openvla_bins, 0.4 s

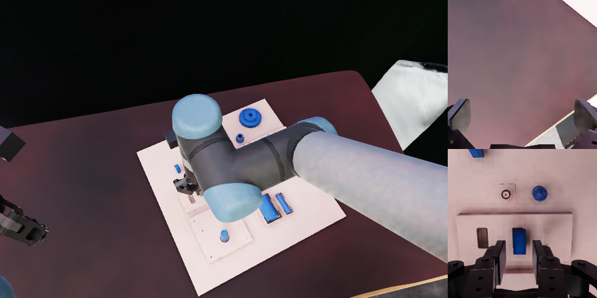R -41 87 750, 0 48 88, 89 -40 22, 24. L -285 95 448, 2 44 90, 89 40 -22, 85. Camera 759, 0 -48 -88

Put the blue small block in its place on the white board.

128 128 128 128 128 128 72 128 128 128 128 128 128 255
